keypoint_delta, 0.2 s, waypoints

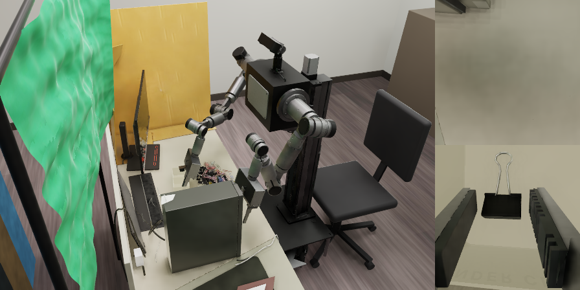R -165 1251 1467, -32 93 -19, -18 14 97, 27. L 94 1145 1176, -24 96 -10, -36 1 93, 92. Camera 1274, 0 56 83, 100 0 0

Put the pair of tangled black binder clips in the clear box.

R500486500498501505500499496 L500500500500500500500500500
